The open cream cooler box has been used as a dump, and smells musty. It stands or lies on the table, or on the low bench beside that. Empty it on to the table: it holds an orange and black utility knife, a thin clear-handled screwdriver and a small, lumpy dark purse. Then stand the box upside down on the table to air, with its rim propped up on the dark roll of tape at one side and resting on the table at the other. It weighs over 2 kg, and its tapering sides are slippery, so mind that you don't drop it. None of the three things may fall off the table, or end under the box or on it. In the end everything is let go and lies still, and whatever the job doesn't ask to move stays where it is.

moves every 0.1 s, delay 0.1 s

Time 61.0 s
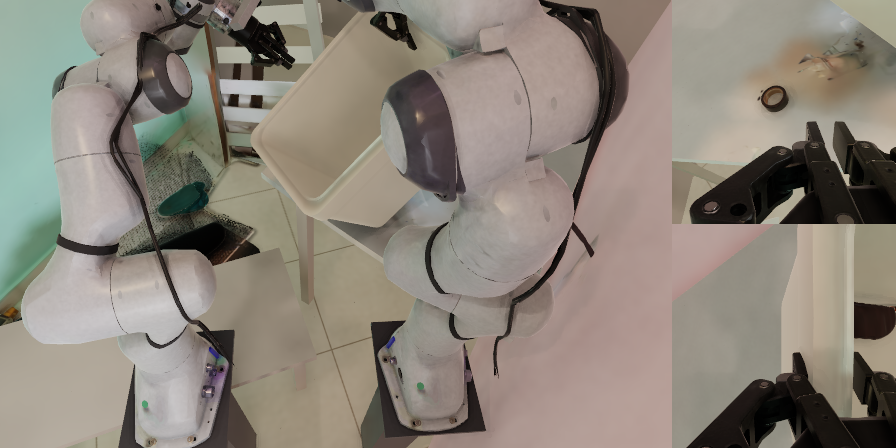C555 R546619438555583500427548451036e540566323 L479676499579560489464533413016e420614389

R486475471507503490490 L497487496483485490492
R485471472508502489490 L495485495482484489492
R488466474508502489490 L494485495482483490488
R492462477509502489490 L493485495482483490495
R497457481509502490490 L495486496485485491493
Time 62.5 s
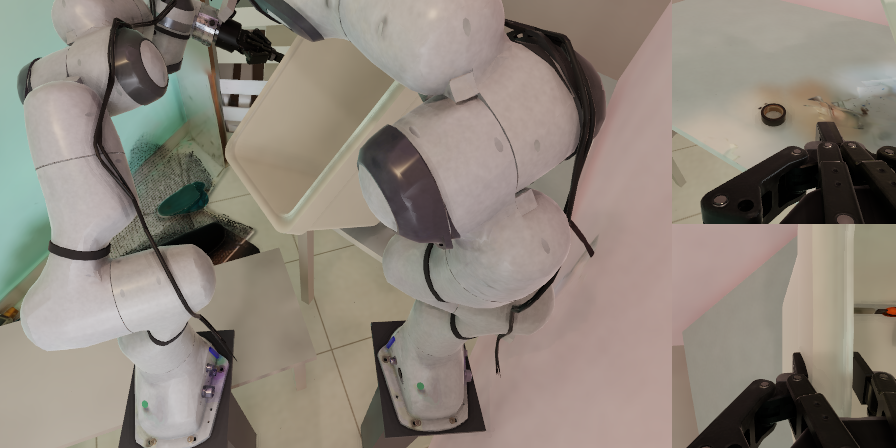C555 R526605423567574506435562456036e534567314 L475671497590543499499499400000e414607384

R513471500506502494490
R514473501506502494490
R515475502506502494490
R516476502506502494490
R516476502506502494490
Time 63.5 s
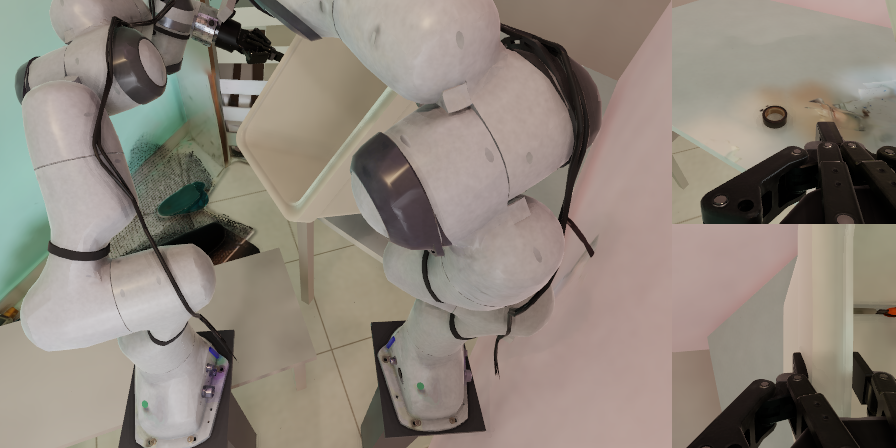C555 R530597422571570508438568462036e532568312 L475671497591542499499500400000e414606383

R499504500
R500506501
R500506502
R500505502
R500504502
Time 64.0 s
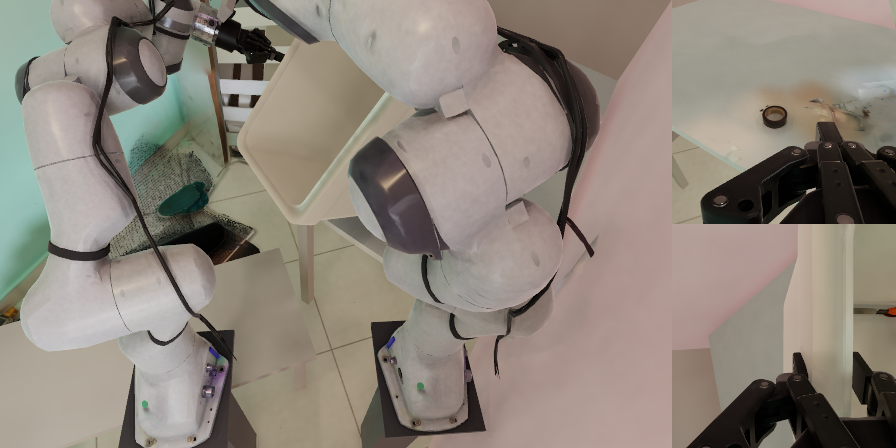C555 R530597422572569508439568460036e532568311 L475671497591542499499500400000e414606383

R499502502
R499501502
R499500502
hold
hold
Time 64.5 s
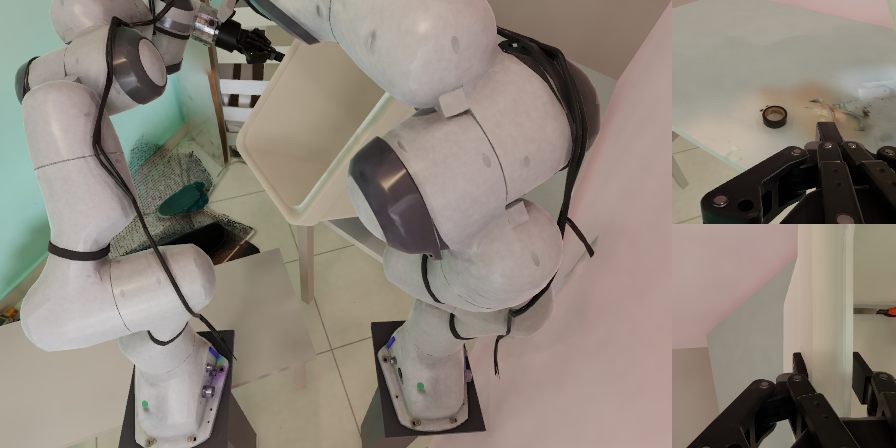C555 R530598422571570509438568460036e532568311 L475671497591542499499500400000e414606383

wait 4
R509500506
R518500512501499499490
R530501520
R539502526501498498490
R541501527501498496490
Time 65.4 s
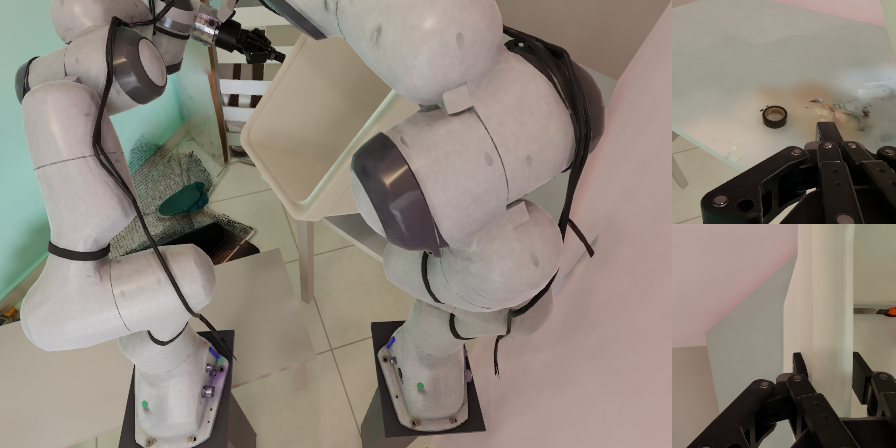C555 R534598425570571509437567460036e533568312 L475671497591542499499500400000e414606383

R544500528502498495490
R544500529502497494490
R543501530502497495490
R531501524501497495490
R530502524501497495490
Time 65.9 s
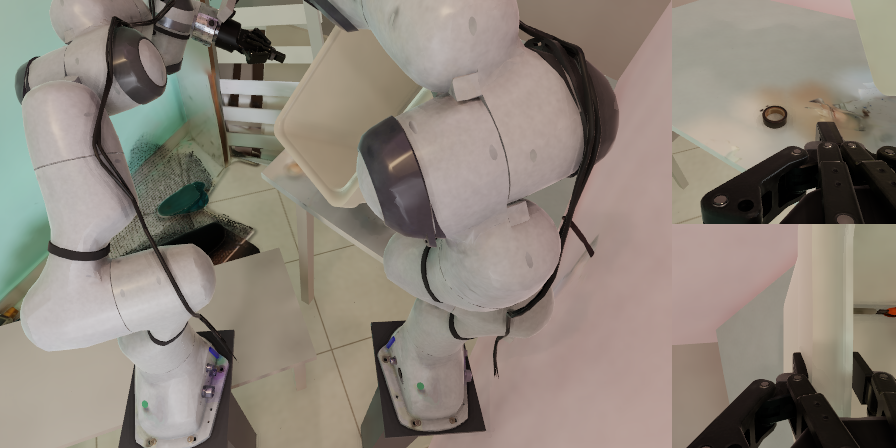C555 R552598435571570512439569460036e535567313 L475671497591542499499500400000e414606383

R530502526501497496490
R533503531501497496490
R527503528501497496490
R530504531501497496490
R531504534501497496490
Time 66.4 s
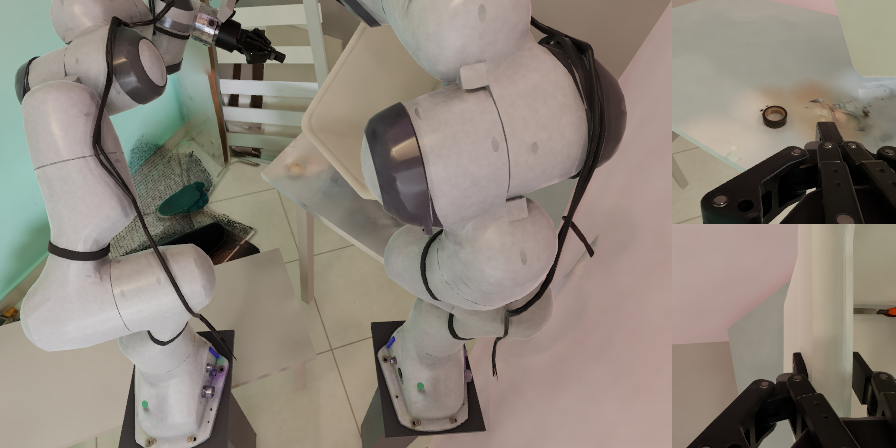C555 R563598440572568513441570460036e536567315 L475671497591542499499500400000e414606383

R534505536501496497490
R526504532501497497490
R527504533502497497490
R528504534502496497490
R531504537502496497490
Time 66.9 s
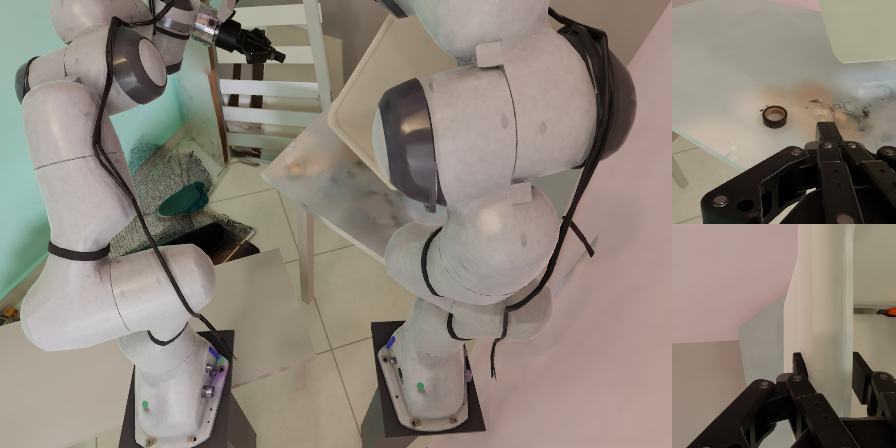C555 R577598449573567515443572459036e539566319 L475671497591542499499500400000e414606383

R523503532502496497490
R525504534501496497490
R526503536501496497490
R529503539501496497490
R522502536502497498490
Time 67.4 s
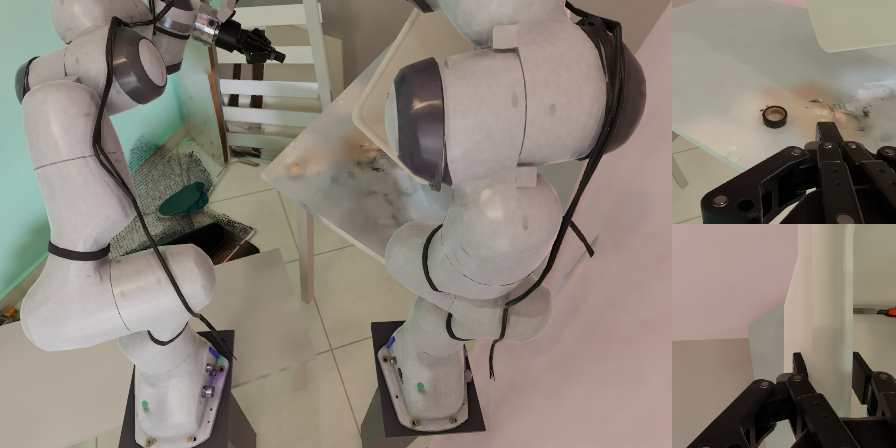C555 R589599455574565517445573458036e542565323 L475671497591542499499500400000e414606383

R524501539502496498490
R524501541503496498490
R527501544503495498490
R519501539503496498490
R521502540502496498490
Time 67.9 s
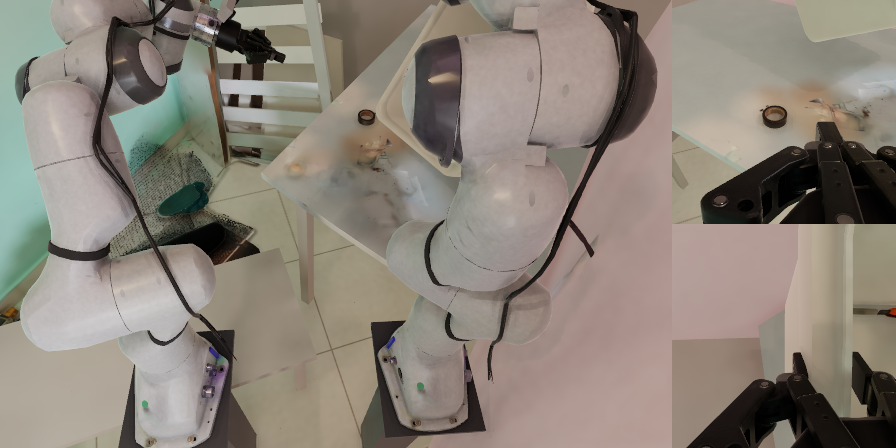C555 R604599463575564519448574458036e548565330 L475671497591542499499500400000e414606384

R523503542502496498490
R526503545502495499490
R519503541503496499490
R521503543503496499490
R521504545503495498490
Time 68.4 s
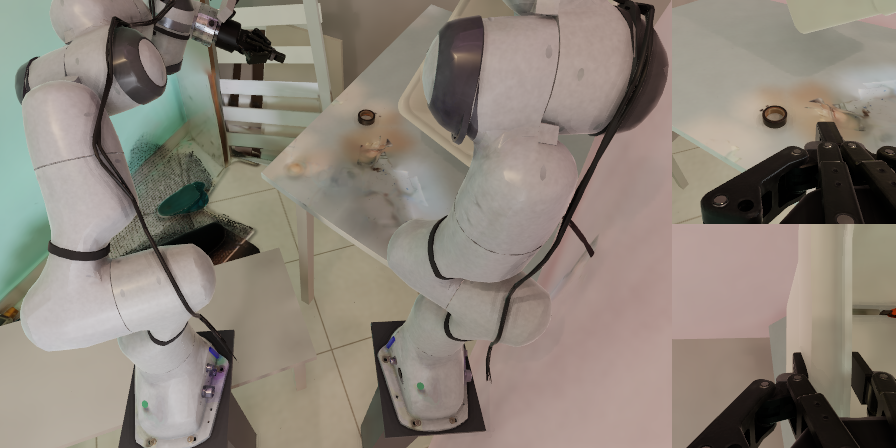C555 R617600469575563520449575458036e554565337 L475671497591542499499500400000e414606384

R524504548503495498490
R517504543503495499490
R519506544504495499490
R520508545504495499490
R523509548505495498490
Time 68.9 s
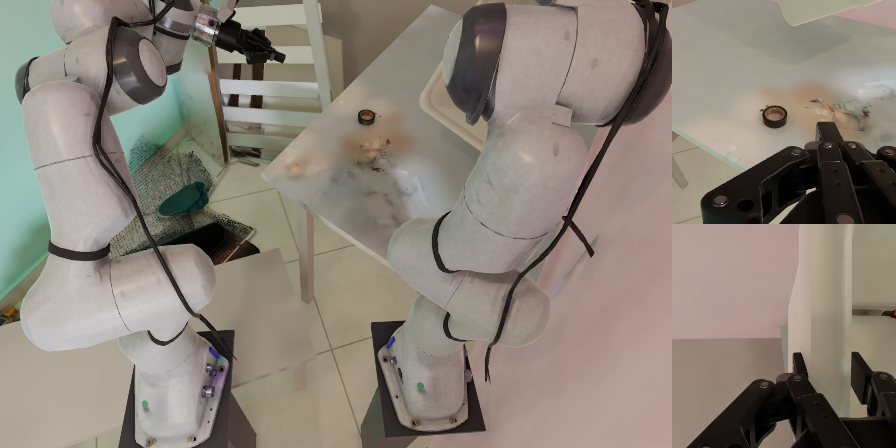C555 R630600476576561522451576457036e560567344 L475671497591542499499500400000e414606384

R515508544505495498490
R517511545505495498490
R518512546506494497490
R522513548507494497490
R514512544506494498490
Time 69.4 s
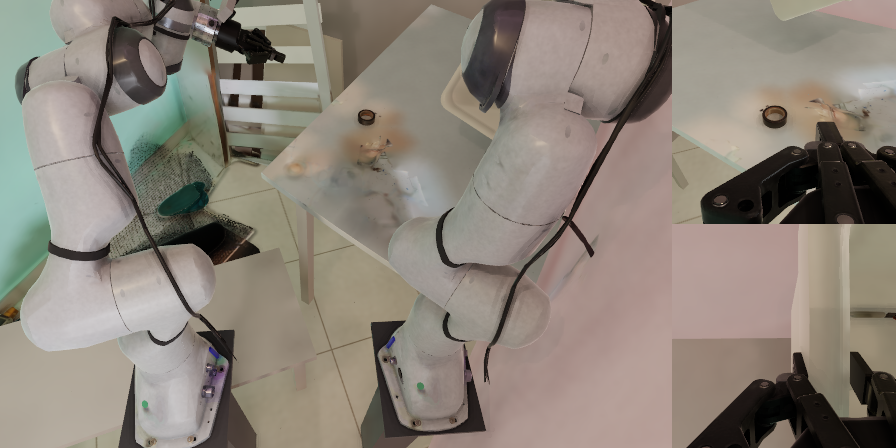C555 R643602483578557526456579458036e567570349 L475671497591542499499500400000e414606384

R516513545507495498490
R517514547507495497490
R520515550508494497490
R512513546508495498490
R514515548509495498490
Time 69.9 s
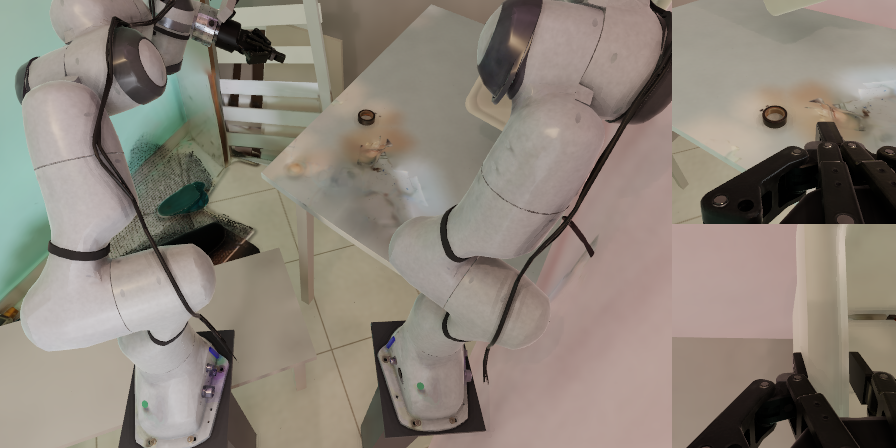C555 R657604489580553529461582458036e573573355 L475671497591542499499500400000e414606384

R515516549510495498490
R511515548510495498490
R508519546510495498490
R505522544510495498490
R493526537510496499490
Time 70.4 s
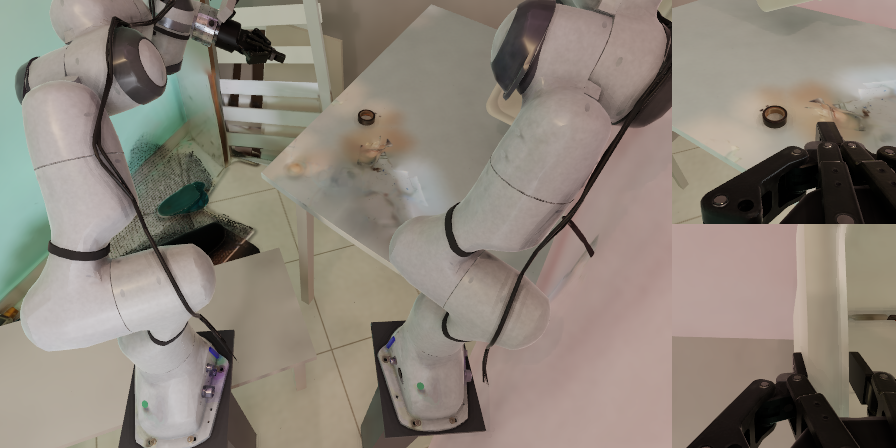C555 R668608494581549532465585460036e579577360 L475671497591542499499500400000e414606384

R483529531510496499490
R473529525510497500490
R465529519510497500490
R457529511511497499490
R451529502511496498490
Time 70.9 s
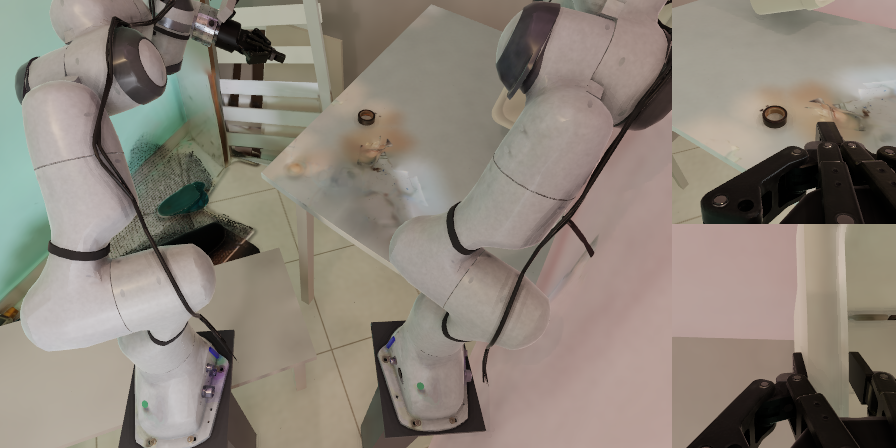C555 R671616496583543535469588463036e580578361 L475671497591542499499500400000e414606384

R446526493512497497490
R442526485512497497490
R440528480511497497490
R440529478511497498490
R441531478510497498490
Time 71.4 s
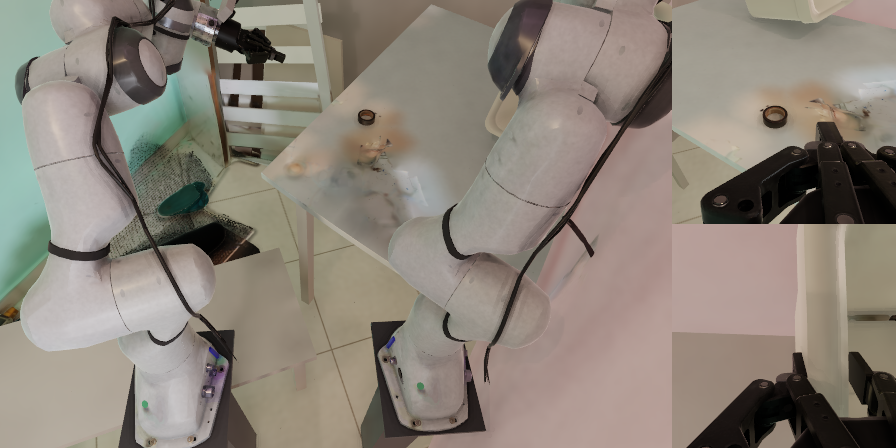C555 R663621490586532540478593472036e575574355 L475671497591542500499500400000e414606384

R441532478510497498490
R448528486508497500490
R450528487508498500490
R451528490507498500490
R452528491507498500490
